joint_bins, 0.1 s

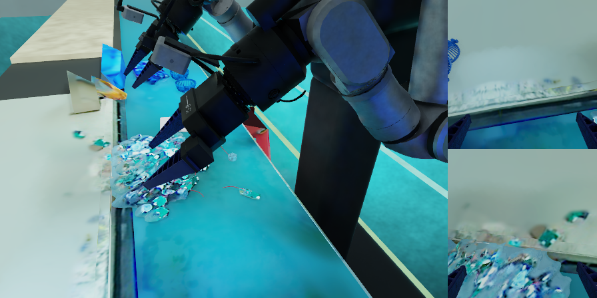R joints -19 -11 3 -131 -10 92 -82, 454 -177 219, 73 13 -67, 16 -99 -1, 103. L joints -8 10 8 -138 14 85 93, 438 234 237, 80 -9 -59, -14 -99 -5, 103. Camera 445 614 481, -24 -82 -52, -96 28 0

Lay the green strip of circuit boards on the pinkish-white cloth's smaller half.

94 86 164 135 76 133 192 255 128 128 128 128 128 128 128 255
